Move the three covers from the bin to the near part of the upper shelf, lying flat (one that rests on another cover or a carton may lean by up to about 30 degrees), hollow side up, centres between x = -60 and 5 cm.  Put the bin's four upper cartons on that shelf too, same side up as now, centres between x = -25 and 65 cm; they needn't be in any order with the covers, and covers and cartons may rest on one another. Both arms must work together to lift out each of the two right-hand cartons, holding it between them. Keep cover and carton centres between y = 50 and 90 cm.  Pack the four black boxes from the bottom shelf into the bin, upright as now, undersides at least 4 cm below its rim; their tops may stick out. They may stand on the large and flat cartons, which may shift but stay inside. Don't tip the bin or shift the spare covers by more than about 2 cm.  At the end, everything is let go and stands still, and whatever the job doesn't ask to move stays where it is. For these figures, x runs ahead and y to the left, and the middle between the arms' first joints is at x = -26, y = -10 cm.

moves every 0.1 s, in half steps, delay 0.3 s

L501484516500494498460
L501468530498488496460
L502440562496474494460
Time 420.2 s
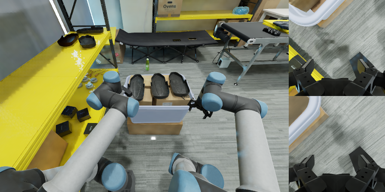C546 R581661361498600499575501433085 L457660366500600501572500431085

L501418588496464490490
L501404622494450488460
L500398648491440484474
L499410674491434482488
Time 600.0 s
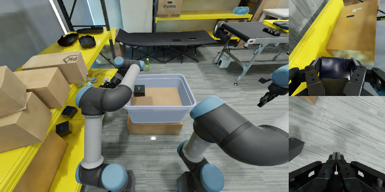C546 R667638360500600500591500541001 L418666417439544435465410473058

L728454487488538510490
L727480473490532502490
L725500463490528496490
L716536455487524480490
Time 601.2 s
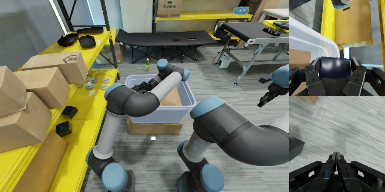C546 R667638360500600500591500541001 L485665409421543458453412498058

L488584490
L490562492
L492542494
L494528496
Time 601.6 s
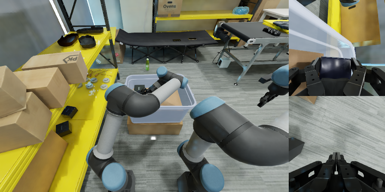C546 R667638360500600500591500541001 L486678407421545458450413500058

L496518498
L498512500
L498510500
L498508500
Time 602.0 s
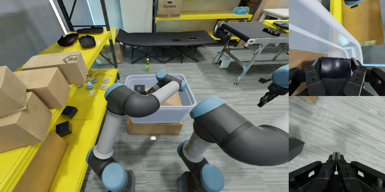C546 R667638360500600500591500541001 L485683407421545458450413500058

L498508500
L500506500
L500504502
hold
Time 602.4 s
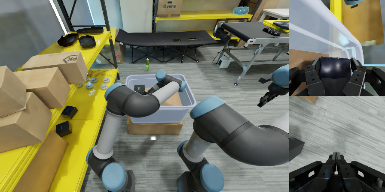C546 R667638360500600500591500541001 L485684407421545458450413500058

hold
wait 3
L502500502500500500527
L502500502500500500527
L502500502500500500527
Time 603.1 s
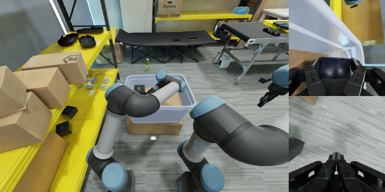C546 R667638360500600500591500541001 L484685407421545458451413500058

L502500502500500500527
L502500502502500498527
L502498500502500498512
hold
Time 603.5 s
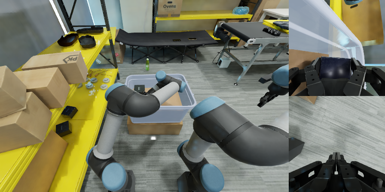C546 R667638360500600500591500541001 L484685407421544458451413501066

hold
L500496498
L500496498
L500496498
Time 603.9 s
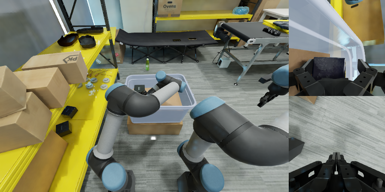C546 R667638360500600500591500541001 L485685407421545458450413500085

hold
hold
L512512500
L524524499
L536530503
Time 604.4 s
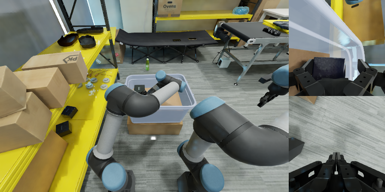C546 R667638360500600500591500541001 L485685407421546458450413500085

L544534506
L557516518
L569498527
L575480535
L580470539
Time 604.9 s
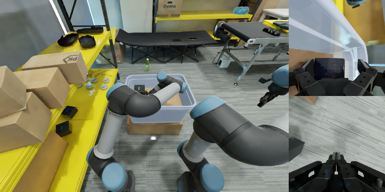C546 R667638360500600500591500541001 L488687407422546458450414500085

L552456540502500502500
L522446539506498502500
L476424547512496504475
L440404556518494505475
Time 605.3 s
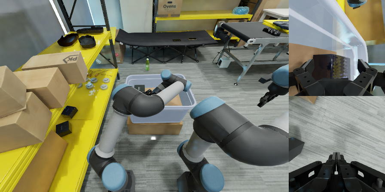C546 R667638360500600500591500541001 L496685410422546458450414500085

L395394572526494511475
L359386588533494517490
L334392607539496516484
L319400621543496514500
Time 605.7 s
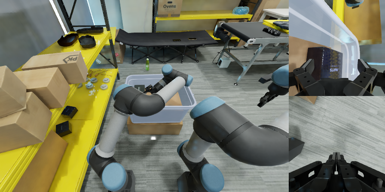C546 R667638360500600500591500541001 L495677415422547459451413495080

L309422634548500508500
L305442642552502500500
L302472646558506492500
L302496648561510484500
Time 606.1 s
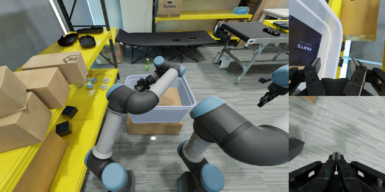C546 R667638360500600500591500541001 L480665425420547463456412484060

L297524642559506480500
L295542636555502476500
L295564624547494472500
L294582614539488468500
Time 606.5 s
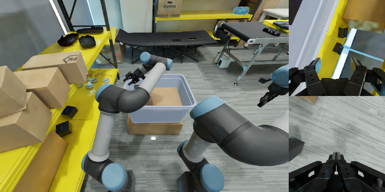C546 R667638360500600500591500541001 L454660445420556478453420463060

L343568582527490475500
L390552554517492481500
L437534530510496490500
L467522515504498496500
